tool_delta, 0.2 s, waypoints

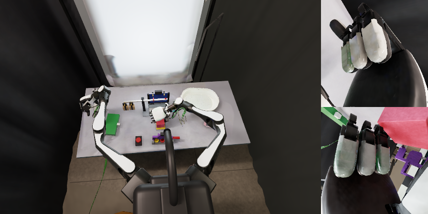R 5 1154 539, 2 95 -33, 100 1 10, 55, tips 32 108 74, 35 30 82, 25 72 2, 41 69 -11, 56 66 -23. L -486 1054 536, 10 90 -43, -90 27 34, 36, tips 28 -104 74, 31 -47 81, 11 -76 7, 25 -76 -5, 40 -76 -18. Camera 1219, 1 87 50, 100 -1 0

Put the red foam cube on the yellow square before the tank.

R504501512500499500464t500500500i500499500 L500500500500500500505t500501500i500499500
